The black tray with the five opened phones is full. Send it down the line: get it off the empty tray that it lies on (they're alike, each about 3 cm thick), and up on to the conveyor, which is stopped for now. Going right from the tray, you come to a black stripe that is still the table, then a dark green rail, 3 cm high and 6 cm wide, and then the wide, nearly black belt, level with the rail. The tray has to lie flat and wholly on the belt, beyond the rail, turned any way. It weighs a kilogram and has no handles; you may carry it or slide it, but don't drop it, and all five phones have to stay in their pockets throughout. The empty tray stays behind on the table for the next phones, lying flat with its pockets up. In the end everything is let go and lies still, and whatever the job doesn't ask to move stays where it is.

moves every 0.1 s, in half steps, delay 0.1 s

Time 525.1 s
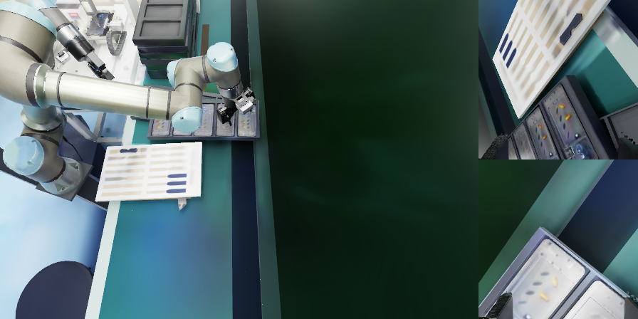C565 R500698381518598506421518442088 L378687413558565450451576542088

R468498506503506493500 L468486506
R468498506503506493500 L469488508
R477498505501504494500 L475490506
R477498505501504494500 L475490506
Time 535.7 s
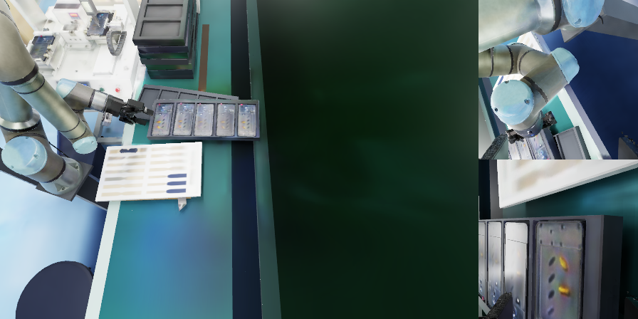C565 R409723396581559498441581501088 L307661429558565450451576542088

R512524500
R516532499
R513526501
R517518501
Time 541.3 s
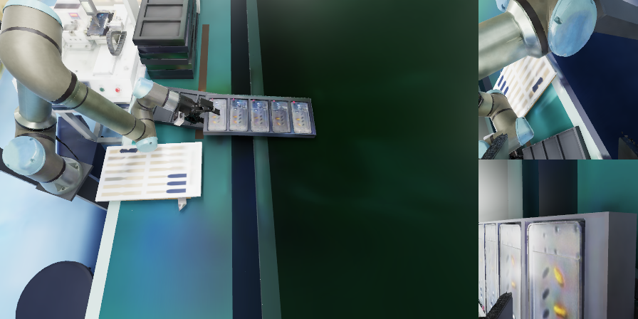C565 R478722397581559499441581501088 L307661429558565450451576542088

R529500501
R529500501
R531500500
R536500501
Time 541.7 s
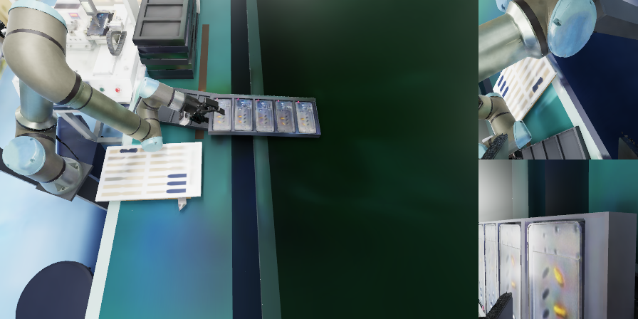C565 R483722397581559499441581501088 L307661429558565450451576542088

R536500501
R534500502
R535500499
R533500500
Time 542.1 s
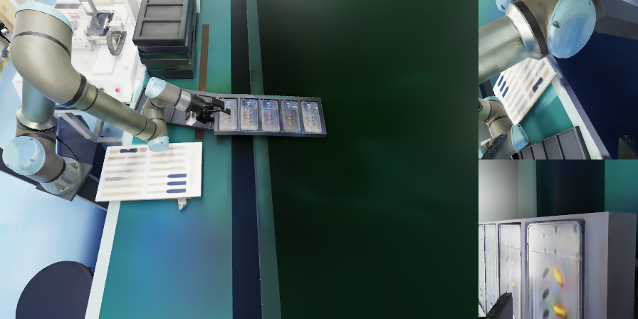C565 R489722398581559499441581501088 L307661429558565450451576542088

R528500499
R527500502
R532500501
R536500501
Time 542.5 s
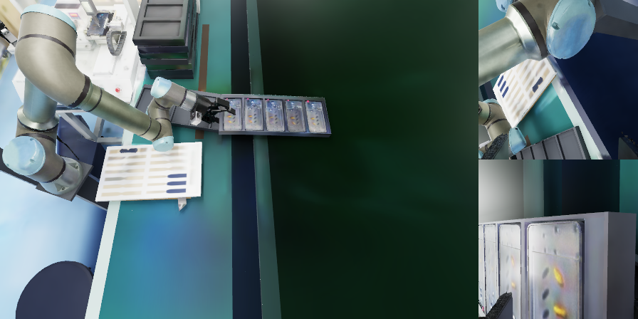C565 R493722398581559499441581501088 L307661429558565450451576542088

R536500501
R533500500
R536500501
R535500499
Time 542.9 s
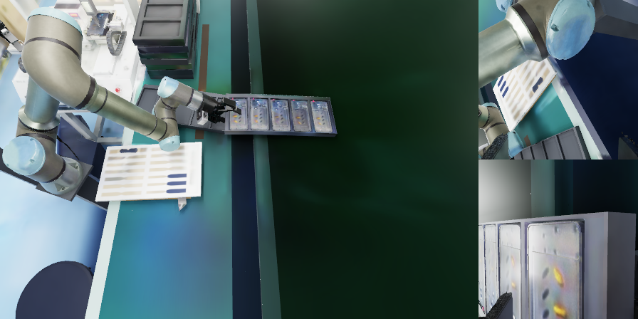C565 R500722398581559499441581501088 L307661429558565450451576542088

R529500501
R526500500
R529500501
R536500501
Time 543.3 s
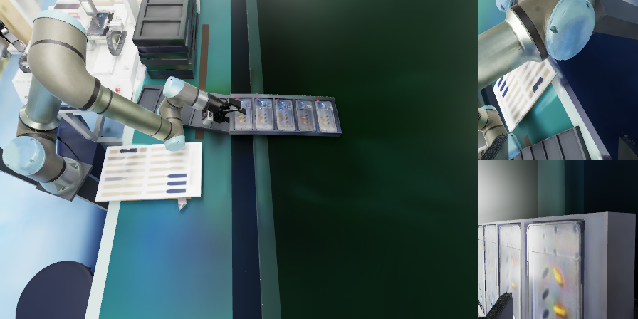C565 R504722398581559499441581501088 L307661429558565450451576542088

R536500501
R536500501
R535500499
R536500501
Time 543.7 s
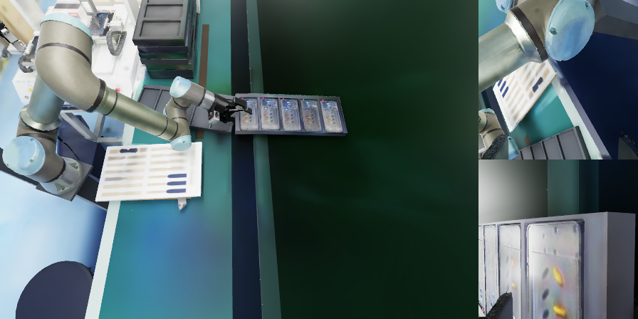C565 R510722398581559499441581501088 L307661429558565450451576542088

R527500502
R527500502
R529500501
R535500499
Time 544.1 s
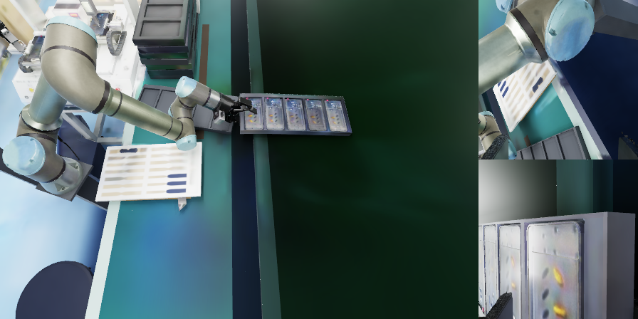C565 R515722398581559499441581501088 L307661429558565450451576542088

R535500499
R535500499
R536500501
R536500501
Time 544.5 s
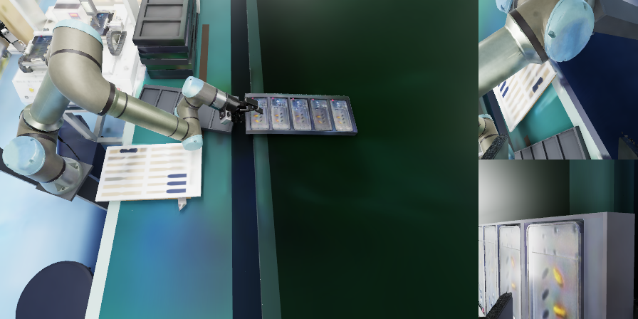C565 R521722398581559499441581501088 L307661429558565450451576542088

R529500501
R528500499
R529500501
R535500499
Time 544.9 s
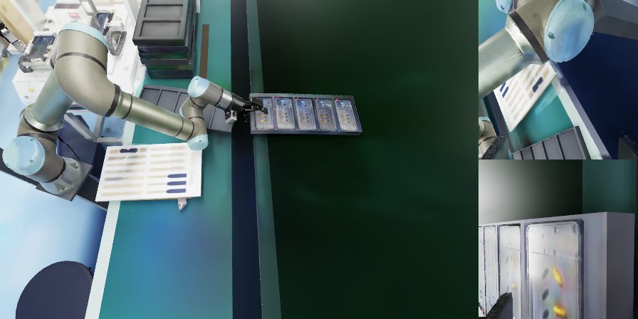C565 R527722399581559499441581501088 L307661429558565450451576542088

R536500501
R535500499
R534500502
R533500500
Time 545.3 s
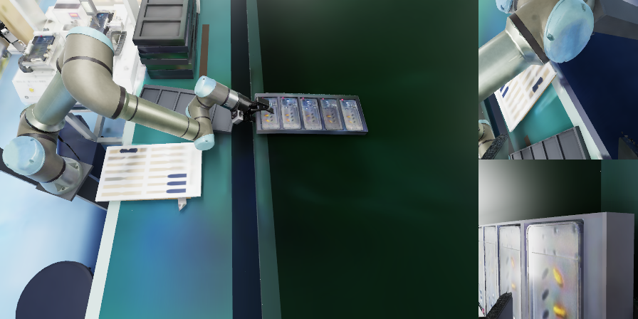C565 R533722399581559499441581501088 L307661429558565450451576542088

R529500501
R528500499
R529500501
R535500499
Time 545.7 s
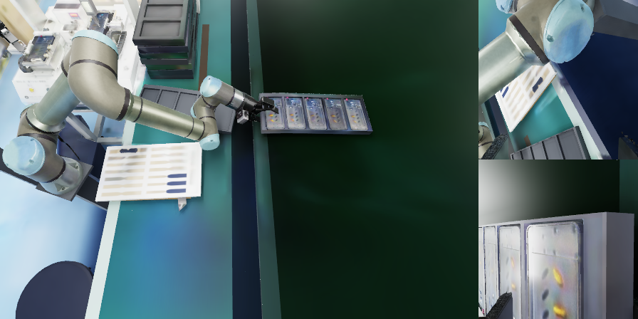C565 R538722399581559499441581501088 L307661429558565450451576542088

R536500501
R535500499
R534500502
R535500499
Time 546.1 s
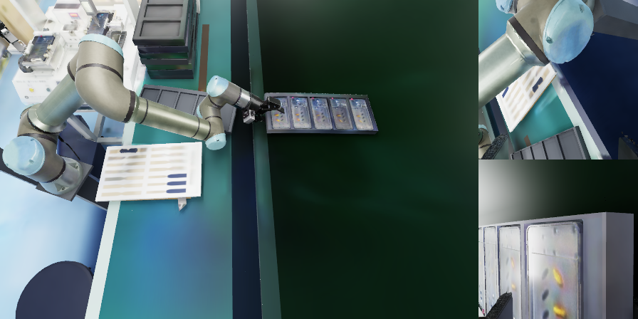C565 R544722399581559499441581501088 L307661429558565450451576542088

R529502501
R528502499
R529502501
R535498499
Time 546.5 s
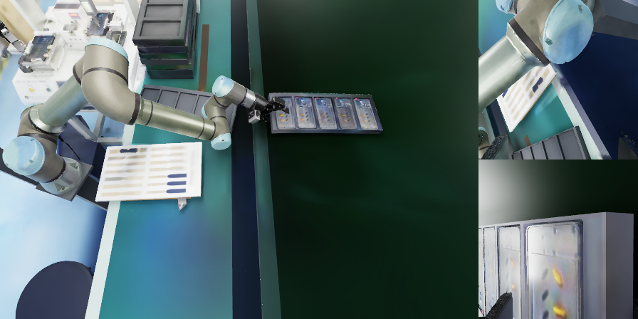C565 R550722399581559499441581501088 L307661429558565450451576542088

R528500499
R521502499
R516508499
R512508500
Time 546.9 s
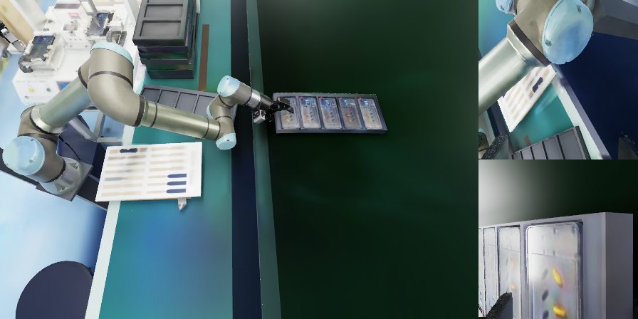C565 R553723399581559499441581501088 L307661429558565450451576542088

R504506500
R491504501
R483502499
R474498500
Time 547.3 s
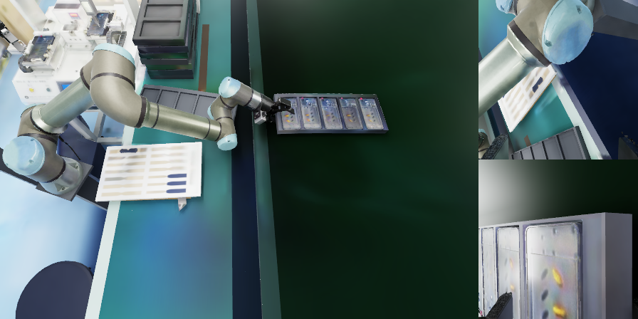C565 R553724399581559499441581501088 L307661429558565450451576542088

R472500501
R472498501
R472496501
R472480501
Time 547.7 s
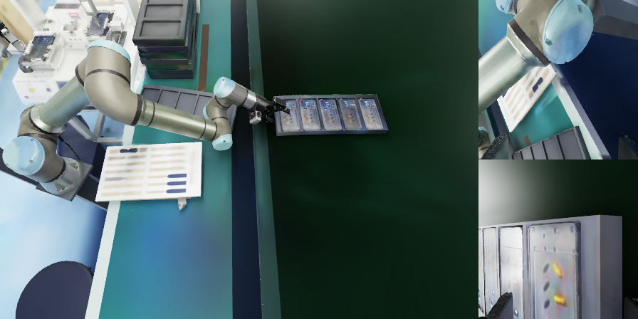C565 R549724399581559499441581501088 L307661429558565450451576542088

R472462501
R469426500
R465404501
R461384501
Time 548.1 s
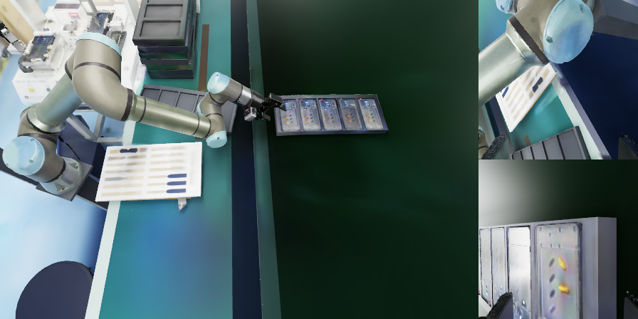C565 R542713399580559499441580501088 L307661429558565450451576542088

R461378501
R475420502
R491464501
hold
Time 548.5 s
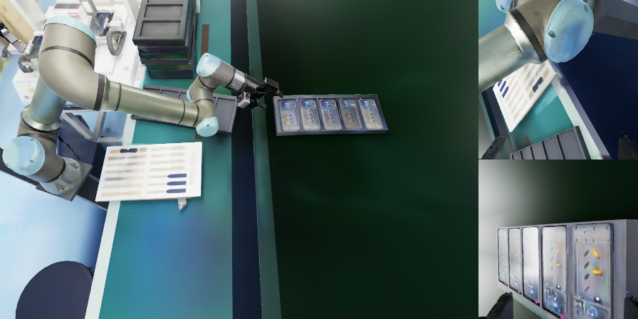C565 R537698400581559499441581501088 L307661429558565450451576542088

hold
hold
hold
hold
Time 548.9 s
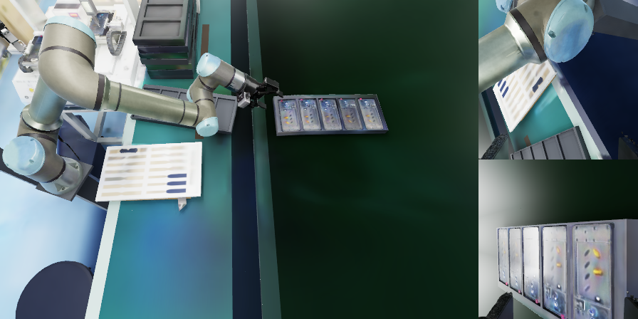C565 R537698400581559499441581501088 L307661429558565450451576542088

hold
hold
hold
hold
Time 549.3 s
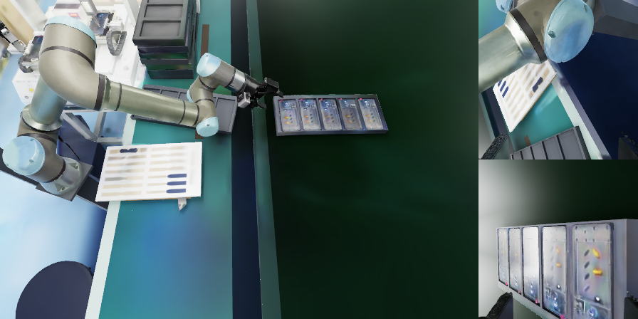C565 R538698400581559499441581501088 L307661429558565450451576542088

hold
hold
hold
hold
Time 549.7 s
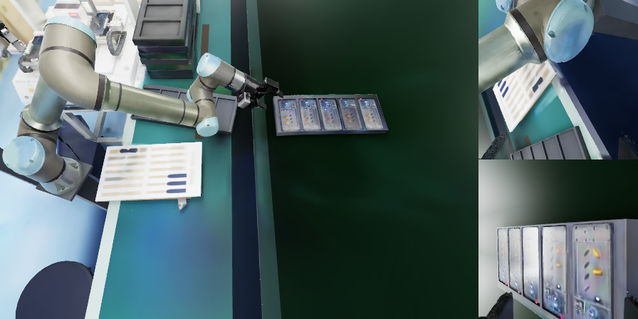C565 R538698400581559499441581501088 L307661429558565450451576542088

done
